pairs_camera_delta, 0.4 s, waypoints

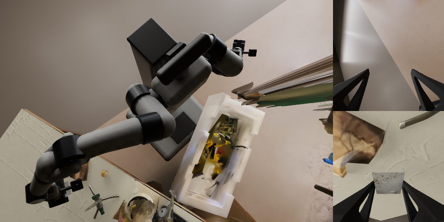R -454 344 1032, -10 20 97, 32 93 -16, 57. L 470 -391 1521, 41 -34 85, -1 93 38, 89. Base. Camera 1134, 0 -18 -98

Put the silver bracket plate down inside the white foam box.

R: position x=+138 y=-65 z=-35 rotation rx=-3.6 ry=+6.2 rz=-10.1 grip=-41 | L: position x=+0 y=+0 z=+0 grip=-1 | base forward=+0 left=+0 turn_left=+0.0
